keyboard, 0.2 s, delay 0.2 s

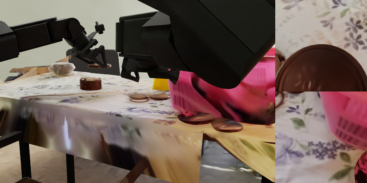R 49 136 790, 26 65 72, 94 0 -34, 100. L -145 133 1109, 50 77 40, 63 -1 -78, 81. Camera 250, 0 21 98, 100 0 0

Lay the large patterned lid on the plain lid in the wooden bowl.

L> a17 f3 w19 e1 x41
